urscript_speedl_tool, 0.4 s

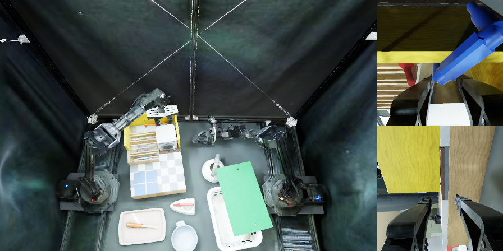R 36 1155 487, -99 0 -15, 0 100 0, 32. L -119 1072 527, 4 98 -20, 98 0 19, 28. Camera 1244, 0 90 44, 100 0 0

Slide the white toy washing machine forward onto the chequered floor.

speedl(in_tool([0.000, 0.000, 0.000, 0.00, 0.00, 0.00]), a=5) # right
rq_move(125) # right
speedl(in_tool([-0.124, -0.005, 0.027, -0.01, 0.00, 0.00]), a=5) # left
rq_move(134) # left
